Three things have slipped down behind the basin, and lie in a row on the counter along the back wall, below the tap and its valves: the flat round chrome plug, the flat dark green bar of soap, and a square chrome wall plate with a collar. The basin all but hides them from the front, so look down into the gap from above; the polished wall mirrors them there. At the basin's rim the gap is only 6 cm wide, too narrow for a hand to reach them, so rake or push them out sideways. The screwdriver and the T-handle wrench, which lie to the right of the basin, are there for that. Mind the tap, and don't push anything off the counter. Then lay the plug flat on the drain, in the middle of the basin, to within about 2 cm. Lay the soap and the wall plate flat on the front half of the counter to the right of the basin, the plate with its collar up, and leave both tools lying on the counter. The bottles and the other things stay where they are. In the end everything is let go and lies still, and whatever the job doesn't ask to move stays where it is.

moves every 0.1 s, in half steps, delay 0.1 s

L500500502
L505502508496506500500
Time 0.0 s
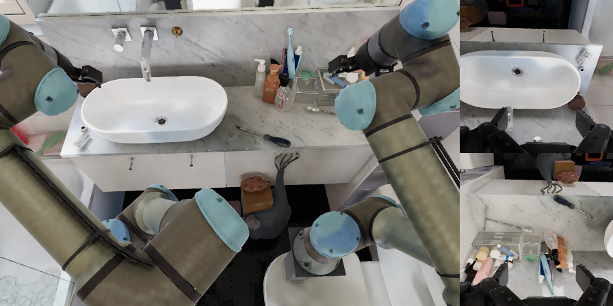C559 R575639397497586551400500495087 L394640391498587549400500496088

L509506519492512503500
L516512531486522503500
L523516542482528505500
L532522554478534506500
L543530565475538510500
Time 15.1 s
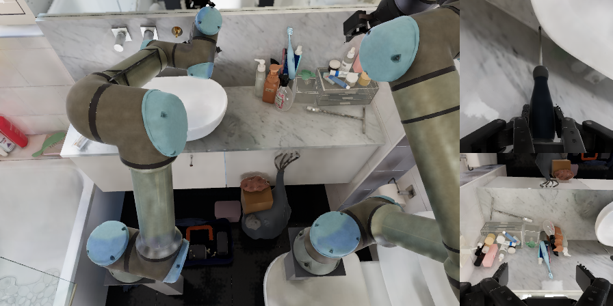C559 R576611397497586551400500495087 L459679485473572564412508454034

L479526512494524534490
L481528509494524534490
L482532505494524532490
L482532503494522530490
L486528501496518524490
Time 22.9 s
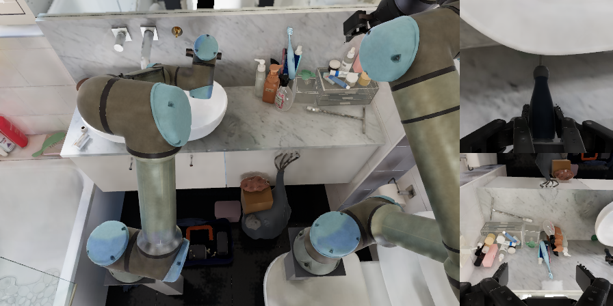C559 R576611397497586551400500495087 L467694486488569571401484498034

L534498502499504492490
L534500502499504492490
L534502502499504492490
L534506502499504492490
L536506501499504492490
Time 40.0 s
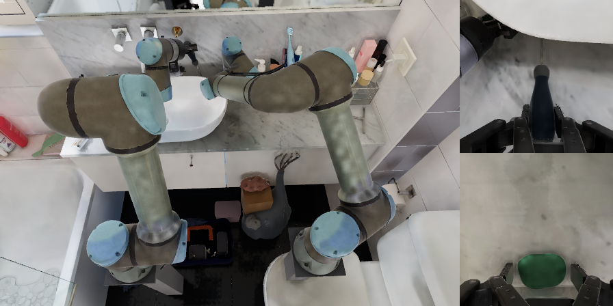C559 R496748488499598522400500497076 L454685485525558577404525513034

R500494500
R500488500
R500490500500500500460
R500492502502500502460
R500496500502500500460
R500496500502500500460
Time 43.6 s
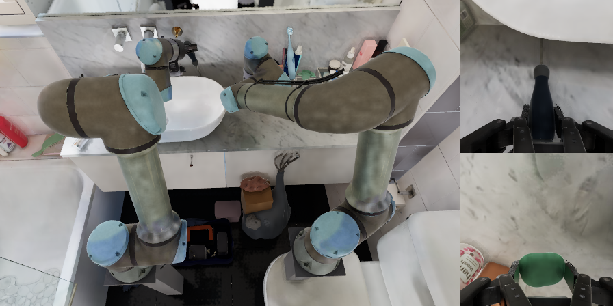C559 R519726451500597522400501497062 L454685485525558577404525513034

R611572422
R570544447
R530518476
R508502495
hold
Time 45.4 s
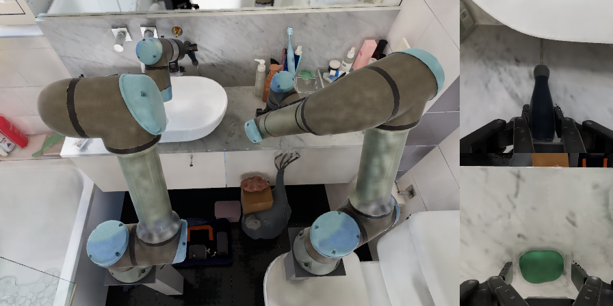C559 R538745438499597522400500497078 L454685485525558577404525513034

R498454500
R488438499
R478442500
R452424499500500500495
R436408498500500500495
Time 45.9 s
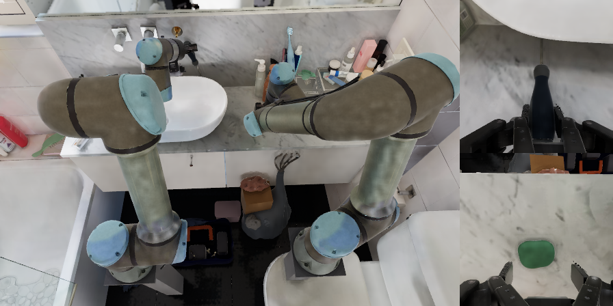C559 R534733438499598522400500497077 L454685485525558577404525513034

R430404497502500500493
R438416498
R462452499
R484480501
hold
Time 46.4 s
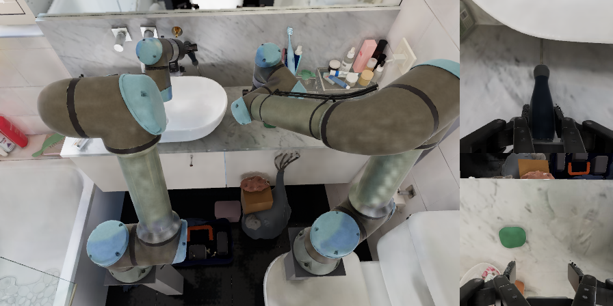C559 R523717438499597523400500497070 L454685485525558577404525513034

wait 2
L490500497499492514490
L477498492500486530490
L469500490501482540490
L467502492501482540490
L470510494501480538490
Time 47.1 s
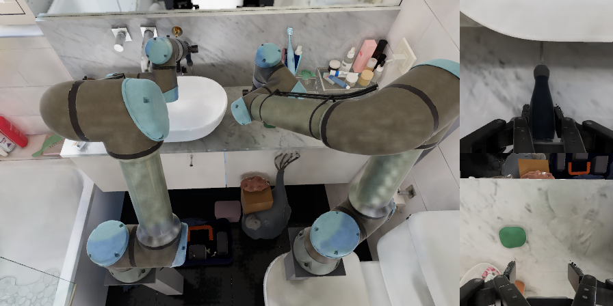C559 R523718438499597523400500497070 L449685484505561579400504503034

L470514496501480540490
L470520500501482538490
L472520502501484536490
L472522504500486532490
L474524504502486530490
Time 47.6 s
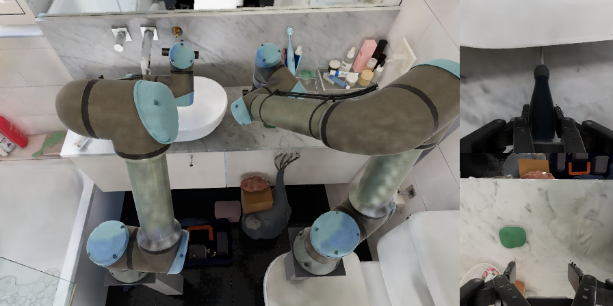C559 R523718438499597523400500497070 L442688484476558578404475489034

L480522503502488524490
L482522503502490522490
L480522505499490520490
L476526506500488524490
L480522505499490520490
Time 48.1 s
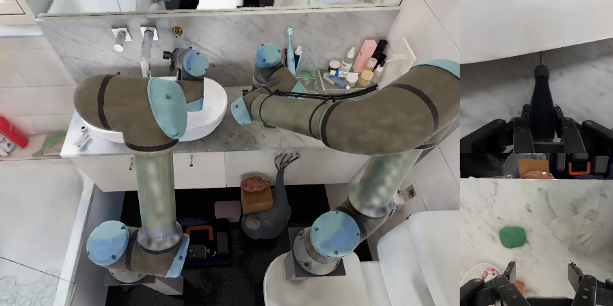C559 R523718438499597523400500497070 L438692484460551576411459481034

L484520503499494516490
L486520503501496510490
L490524503500496506490
L494526502
L498522502
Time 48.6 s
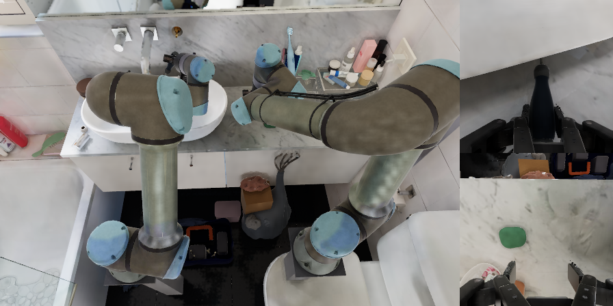C559 R523718438499597523400500497070 L434697485451547574416451476034

L500522500
L512514499498502498490
L522506500498504494490
L532498502495506492490
L532490502497506492490
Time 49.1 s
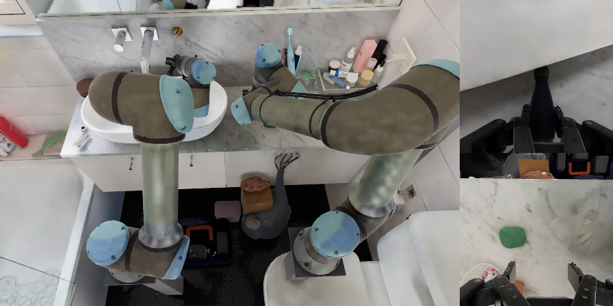C559 R523718438499597523400500497070 L438699485454549574415453478034

L534492502497506492490
L534492502497506492490
L534492504497506490490
L532492502497506492490
L532492502497506490490
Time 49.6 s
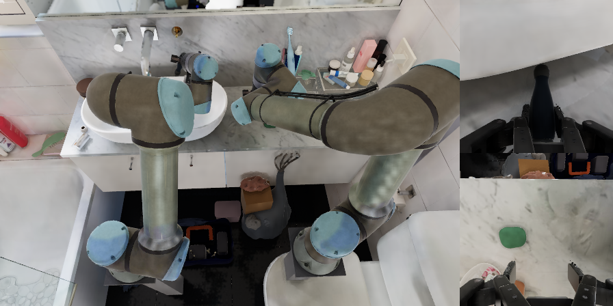C559 R523718438499597523400500497070 L445698486461554575411458484034

L532490502497506490490
L532488502499506488490
L532490502499506488490
L532490502499506486490
L526492502497504490490
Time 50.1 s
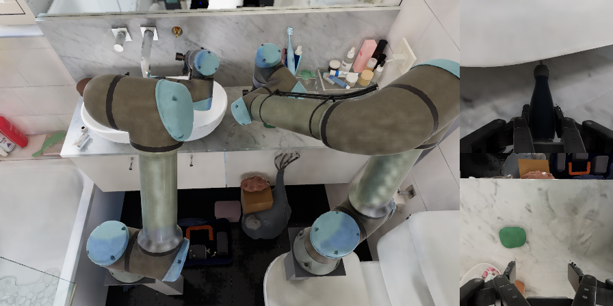C559 R523718438499597523400500497070 L452696486470558576407466489034

L526492502499504488490
L528492502499504488490
L534492502499506484490
L532492500499506484490
L534490502499506484490
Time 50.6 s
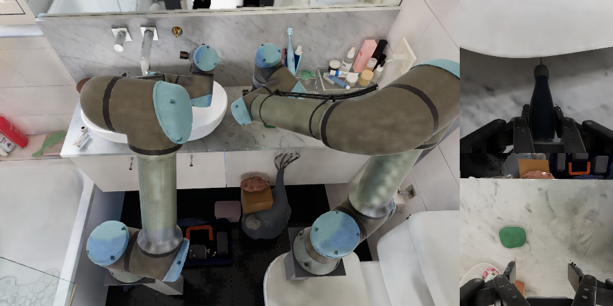C559 R523718438499597523400500497070 L459695486479561576403476493034

L526492500499504486490
L526496502499504490490
L528496500501504490490
L532496502499504490490
L534496502499504490490
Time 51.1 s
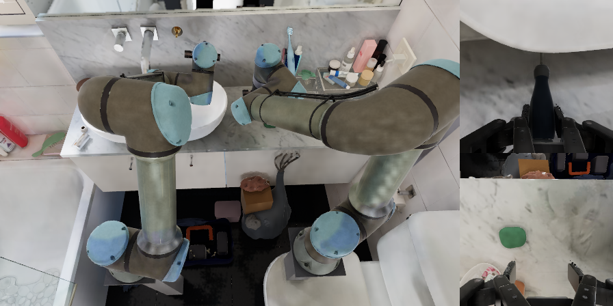C559 R523718438499597523400500497070 L465694486486563576401484496034

L526496502499502492490
L528498500499502492490
L528498502499504492490
L534500502499504492490
L534500502500504494490
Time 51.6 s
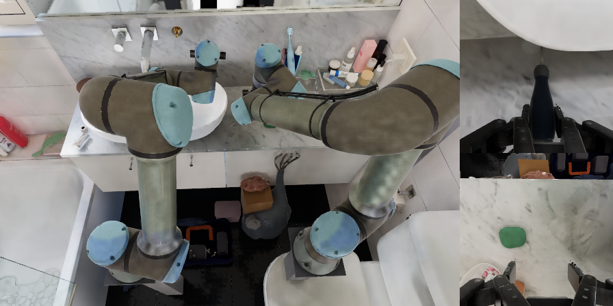C559 R523718438499597523400500497070 L472693486493564576400491499034

L536502501500504494490
L534502502499504492490
L534504502499504492490
L532502502499504492490
L534504502500504494490
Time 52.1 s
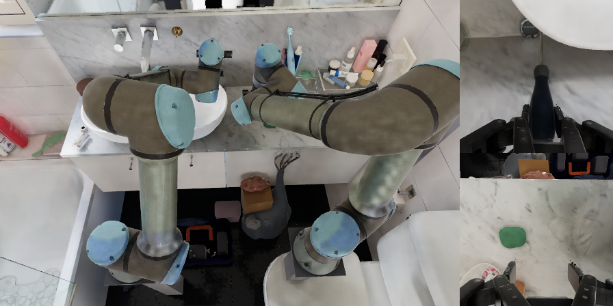C559 R523718438499597523400500497070 L480692487499564577400497502034

L532504502499504492490
L534504504499504492490
L526504502500502494490
L522504502
L512504501
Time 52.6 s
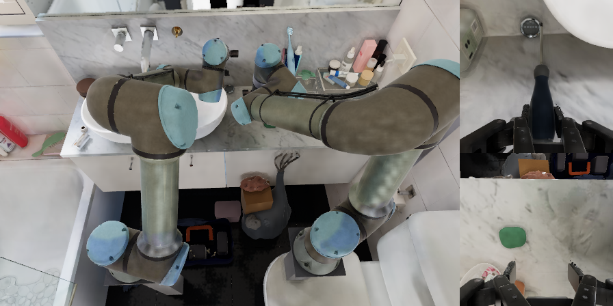C559 R523718438499597523400500497070 L486692487504564577400501504034

L506502502
L490502499500502496490
L478502500500502494490
L466500498499502492490
L466496498502502494490
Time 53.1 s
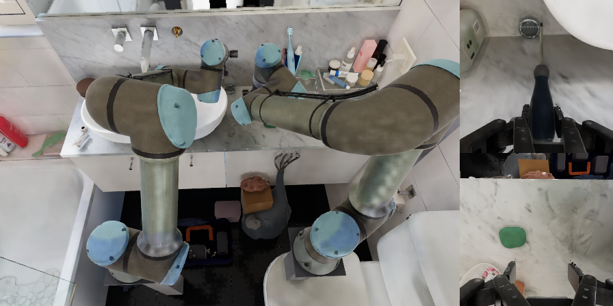C559 R523718438499597523400500497070 L484693487506564576400504505034

L466496498502502494490
L468496498502502494490
L468496498499502492490
L468496498499502492490
L468496500499502492490
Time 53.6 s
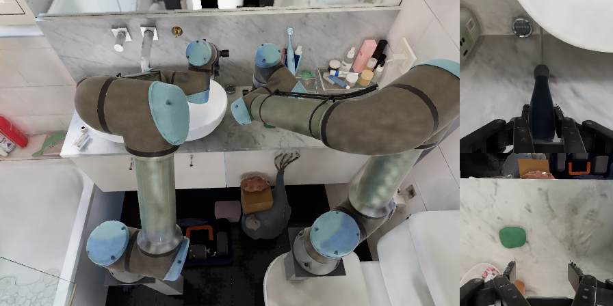C559 R523718438499597523400500497070 L477692486511563577401510506034

L468498498502502494490
L466500498502502494490
L466500498501502492490
L466500498499502492490
L468500498499504492490
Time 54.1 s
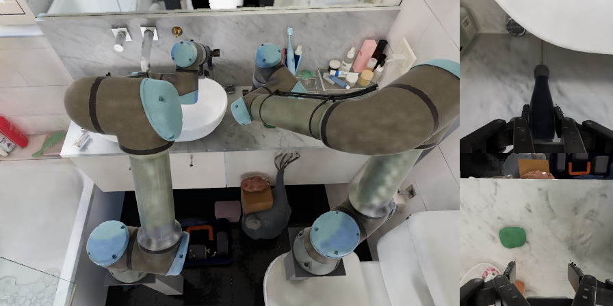C559 R523718438499597523400500497070 L470692486516562577402516508034

L468500498500504494490
L468500498501504492490
L478498500
L480496499
L480494499500502498490
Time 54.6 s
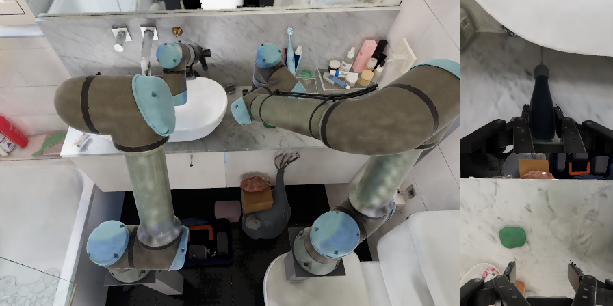C559 R523718438499597523400500497070 L464692486521561577403520510034

L476492498500502496490
L478494498
L486496499
L470478498502502496490
L452456497502504494490
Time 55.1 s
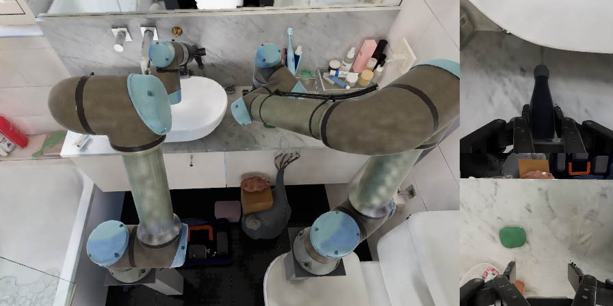C559 R523718438499597523400500497070 L459690486523560576403522512034

L458460497
L482484497
hold
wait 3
R493500511
R473504542
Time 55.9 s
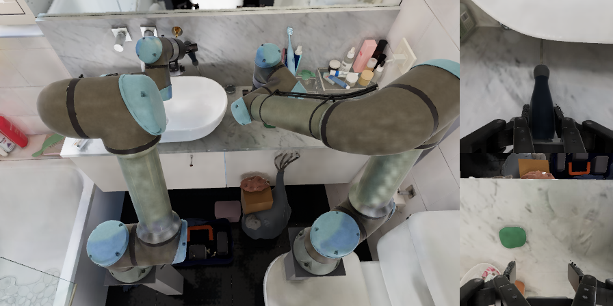C559 R523718438499597523400500497070 L454685485525559576404524513034

R444512586
R423528626
R410544649
R409562655
R412574647
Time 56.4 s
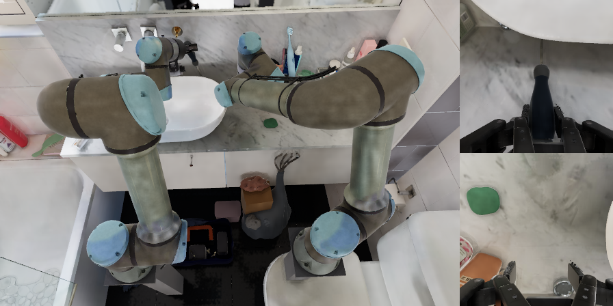C559 R506725465499597523400500497070 L454685485525559576404524513034

R425578628
R443568600
R466546563
R486522529
R496506506
